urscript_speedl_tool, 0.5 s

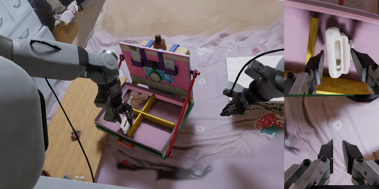R 146 674 460, -44 86 26, 52 0 86, 17. L -225 713 497, -2 100 1, -96 -2 27, 40. Camera 860, -16 74 66, 98 22 0

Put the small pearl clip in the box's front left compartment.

speedl(in_tool([0.000, 0.000, 0.000, 0.00, 0.00, 0.00]), a=5) # right
rq_move(210) # right
speedl(in_tool([0.001, 0.000, -0.055, -0.01, 0.00, 0.01]), a=5) # left
rq_move(146) # left
